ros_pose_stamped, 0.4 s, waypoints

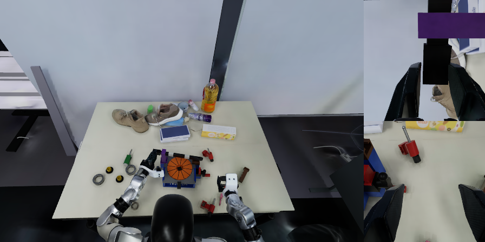R 317 -225 129, 89 9 -44, 10 -99 0, 56. L 402 124 162, 94 -33 -1, -1 1 -100, 26. Camera -84 -17 987, 66 2 -75, 7 -100 3
right_pose: {position: {x: 0.3166, y: -0.2249, z: 0.1291}, orientation: {x: -0.848, y: -0.043, z: -0.528, w: 0.028}}
right_gripper: {position: 0.0559}
left_pose: {position: {x: 0.4020, y: 0.1236, z: 0.1620}, orientation: {x: -0.409, y: 0.580, z: -0.574, w: 0.408}}
left_gripper: {position: 0.0262}

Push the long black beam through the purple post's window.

right_pose: {position: {x: 0.3165, y: -0.2248, z: 0.1289}, orientation: {x: -0.848, y: -0.043, z: -0.527, w: 0.028}}
right_gripper: {position: 0.0567}
left_pose: {position: {x: 0.3997, y: 0.1264, z: 0.1624}, orientation: {x: -0.441, y: 0.570, z: -0.530, w: 0.446}}
left_gripper: {position: 0.0000}
